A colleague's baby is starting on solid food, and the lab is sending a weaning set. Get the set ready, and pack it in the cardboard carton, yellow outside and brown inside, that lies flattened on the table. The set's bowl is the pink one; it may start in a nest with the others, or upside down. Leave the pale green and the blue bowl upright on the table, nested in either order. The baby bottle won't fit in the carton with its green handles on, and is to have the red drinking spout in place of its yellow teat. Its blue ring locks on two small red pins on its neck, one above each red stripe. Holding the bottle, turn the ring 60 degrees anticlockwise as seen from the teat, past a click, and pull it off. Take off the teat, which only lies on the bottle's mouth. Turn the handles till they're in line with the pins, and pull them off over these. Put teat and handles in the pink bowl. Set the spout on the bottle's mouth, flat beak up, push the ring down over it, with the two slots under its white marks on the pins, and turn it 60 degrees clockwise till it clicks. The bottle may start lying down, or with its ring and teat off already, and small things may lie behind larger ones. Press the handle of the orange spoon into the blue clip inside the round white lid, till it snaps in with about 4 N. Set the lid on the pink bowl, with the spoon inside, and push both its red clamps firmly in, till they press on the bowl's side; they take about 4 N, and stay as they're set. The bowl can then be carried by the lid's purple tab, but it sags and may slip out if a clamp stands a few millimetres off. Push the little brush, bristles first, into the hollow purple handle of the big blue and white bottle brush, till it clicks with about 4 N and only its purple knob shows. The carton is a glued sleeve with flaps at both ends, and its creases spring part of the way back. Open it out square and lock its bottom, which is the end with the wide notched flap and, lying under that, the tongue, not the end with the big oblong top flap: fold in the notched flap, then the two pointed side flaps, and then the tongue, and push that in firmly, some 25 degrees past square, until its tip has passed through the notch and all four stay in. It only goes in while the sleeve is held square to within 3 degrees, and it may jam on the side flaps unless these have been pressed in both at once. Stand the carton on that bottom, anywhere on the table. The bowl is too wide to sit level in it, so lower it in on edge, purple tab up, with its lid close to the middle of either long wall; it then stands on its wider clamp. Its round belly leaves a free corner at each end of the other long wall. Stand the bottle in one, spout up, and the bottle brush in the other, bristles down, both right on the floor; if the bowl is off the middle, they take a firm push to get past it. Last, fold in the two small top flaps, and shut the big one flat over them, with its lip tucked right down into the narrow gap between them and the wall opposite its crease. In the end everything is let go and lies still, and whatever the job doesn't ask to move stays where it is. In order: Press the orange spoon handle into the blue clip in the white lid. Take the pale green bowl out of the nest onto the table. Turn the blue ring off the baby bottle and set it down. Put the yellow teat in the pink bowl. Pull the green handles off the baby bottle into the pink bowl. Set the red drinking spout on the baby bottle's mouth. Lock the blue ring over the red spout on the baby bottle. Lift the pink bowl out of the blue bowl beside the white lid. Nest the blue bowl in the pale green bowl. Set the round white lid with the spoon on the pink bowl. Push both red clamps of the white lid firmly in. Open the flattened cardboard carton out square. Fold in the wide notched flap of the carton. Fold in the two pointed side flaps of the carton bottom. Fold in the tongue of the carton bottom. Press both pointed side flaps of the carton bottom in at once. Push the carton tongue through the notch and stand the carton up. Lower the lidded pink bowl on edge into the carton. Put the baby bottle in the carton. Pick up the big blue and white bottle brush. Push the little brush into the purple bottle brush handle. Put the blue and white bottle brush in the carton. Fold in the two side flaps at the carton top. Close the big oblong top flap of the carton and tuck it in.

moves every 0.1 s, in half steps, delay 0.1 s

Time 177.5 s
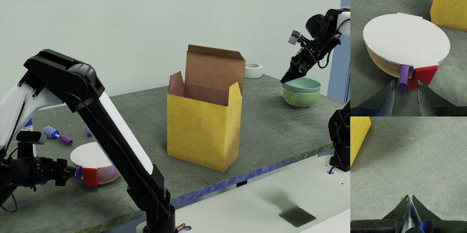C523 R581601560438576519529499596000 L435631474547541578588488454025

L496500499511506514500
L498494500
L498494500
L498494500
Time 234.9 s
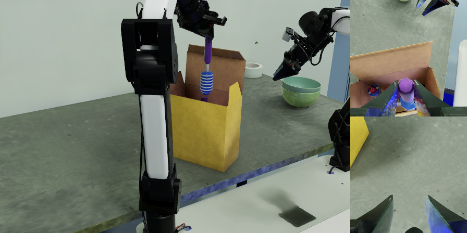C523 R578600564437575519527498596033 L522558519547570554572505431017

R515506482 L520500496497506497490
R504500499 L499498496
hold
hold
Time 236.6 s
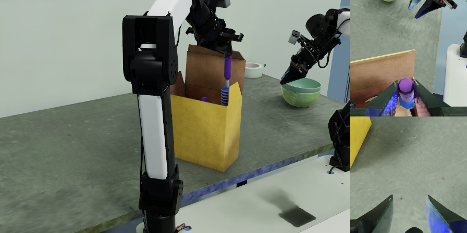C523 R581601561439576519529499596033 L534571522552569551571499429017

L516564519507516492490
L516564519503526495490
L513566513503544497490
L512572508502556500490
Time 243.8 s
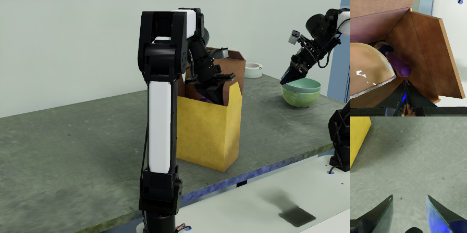C523 R581601561439576519529499596033 L530604514543590501562471427000

hold
hold
L503516497489502506500
L509534496476502511500
L513534505490508502500
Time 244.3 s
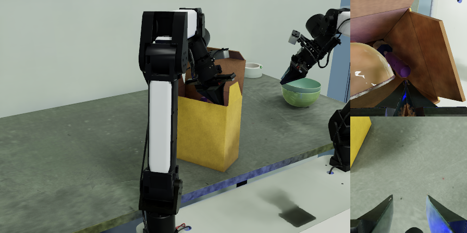C523 R581601561439576519529499596033 L531605514542591497562469428000

L512520516508512490500
L516506527528520478500
L520504535535524474500
L519504541538524477500
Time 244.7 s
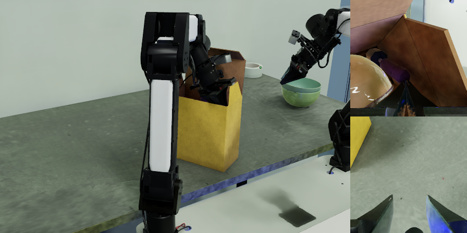C523 R581601561439576519529499596033 L534608516550586498552468421000

L515504540537522484500
L512506536536520488500
L516494533538520486500
L511492524524512489500
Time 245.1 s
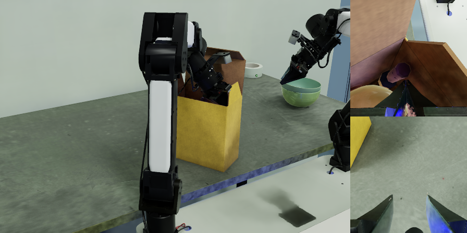C523 R581601561439576519529499596033 L537609522560580508537481409000

L505494513511504495500
L492484500502492502500
L480472494499484504500
L469454488498468509500
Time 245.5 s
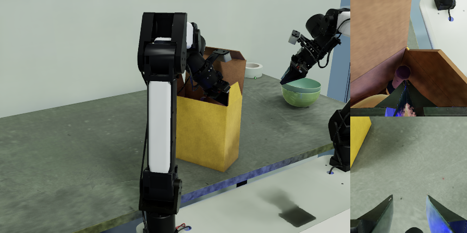C523 R581601561439576519529499596033 L537606523562577513535487407000

L462446486499454513500
L466444487501452514500
L471454488499454513500
L479478496498470509500
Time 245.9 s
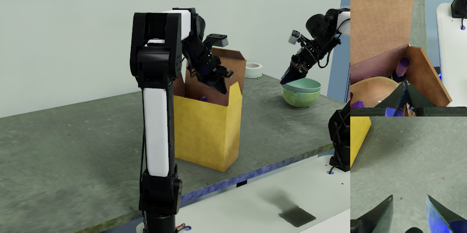C523 R581601561439576519529499596033 L532595520552581528557491418000

L488492503499486504500
L495502505500494502500
L497502505
L497500505
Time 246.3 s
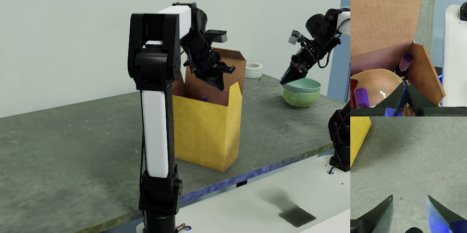C523 R581601561439576519529499596033 L530593519548582531564492423000

L497500505
L497500505
hold
hold
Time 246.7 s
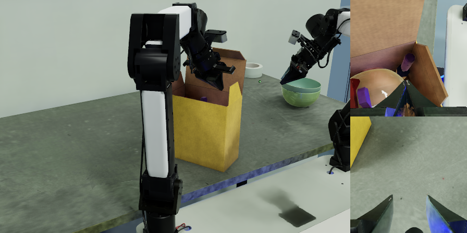C523 R581601561439576519529499596033 L530593520547582532565493424000

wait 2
L499474496503480503500
L501450494506460509500
L523438473508452508500
L541444454506452507500
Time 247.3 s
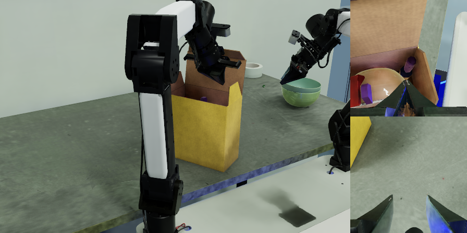C523 R581601561439576519529499596033 L531587518539582541575498434000

L548494457501468504500
L543536470498482502500
L500544508498492500500
L462524539
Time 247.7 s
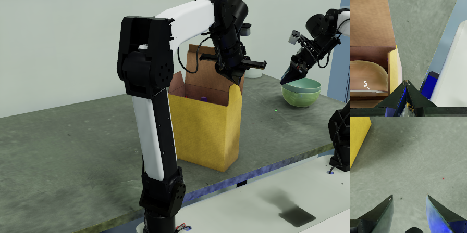C523 R581601561439576519529499596033 L539588511530583547584501446000

L445528547
L452544535
R482488475488516511500 L465534526
R465474452476530522500 L476516520
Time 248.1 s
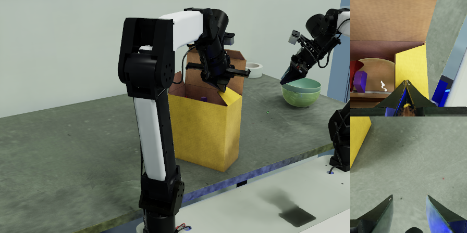C523 R581601560438576519530500595033 L530594518530582548586499448000

R452460433462546533500 L459474529
R447456428453554539500 L441442538
R454458428446556545500 L419434549
R459464435443556547500 L409450551498506502500
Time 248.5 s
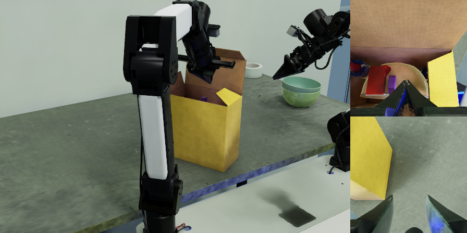C523 R572593546428566519548528583033 L520588525529581550586501450000

R466468446441550548500 L401472554497506503500
R470466455439548550500 L398482557497506503500
R472466465440544552500 L417512549498508500500
R472466475438542555500 L433538539498508500500
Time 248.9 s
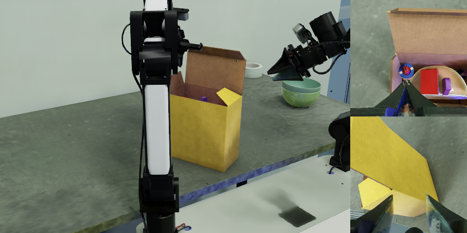C523 R565588532415550518551568552033 L500582537527582550587502450000

R472464484438540553500 L493540508500508498500
R473462488436538553500 L541534481
R474460493435536551500 L565532467
R475460497433536551500 L557538471
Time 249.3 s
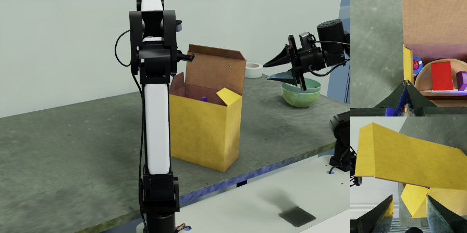C523 R559582527407530520533594511033 L499590537529583548585501447000

R477462499433534551500 L540540479
R482464502433534550500 L530534485
R484466501433534548500 L523488466510498492500
R486470501433534548500 L522446444519500486500
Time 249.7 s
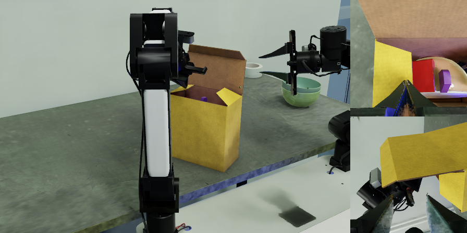C523 R555576525405512529502595468033 L506596532529582550585502448000

R490472502433534548500 L510450414541502473500
R493474504433534548500 L497484392555502463500
R495478503440532542500 L487508403553502464500
R497482503445528537500 L488506425550504468500
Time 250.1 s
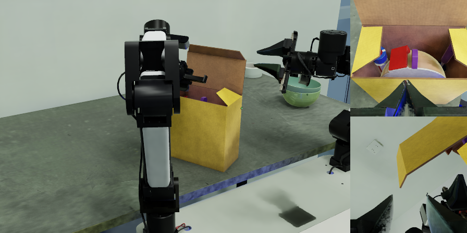C523 R552571523410501544469570436033 L506593514540561569586501449000

R501488504466516524500 L496500462531506483500
R503492505484508512500 L504490489515506493500
R503498503497504503500 L504490501506504499500
L504496499
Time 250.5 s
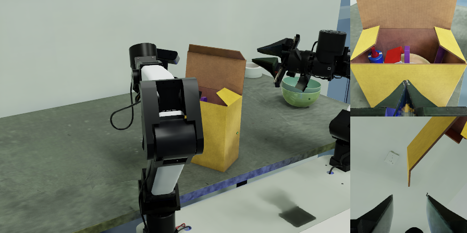C523 R552569524415499553455553428033 L505593507546544577586501448000

L504498499
L504498499
L504498499
hold
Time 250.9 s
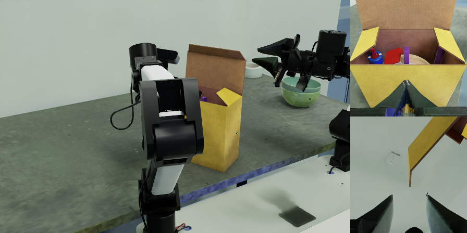C523 R552569524415499553454552428033 L505593507546543577585501448000

hold
hold
R488504511498500500482
R476508520497502503482
